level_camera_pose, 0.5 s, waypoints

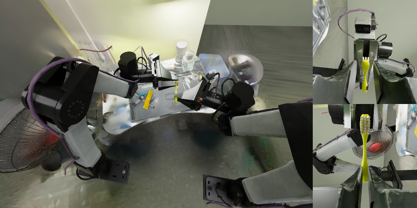R 52 410 229, -89 1 45, -3 100 -7, 9. L 42 417 306, 100 7 7, 6 -99 9, 29. Camera 564, -7 90 44, 100 8 0
R513603307411501545497600493009 L511604327600507507506401509029

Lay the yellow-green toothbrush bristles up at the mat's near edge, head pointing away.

R518603307411501545497600493000 L504604326600507507506401508029
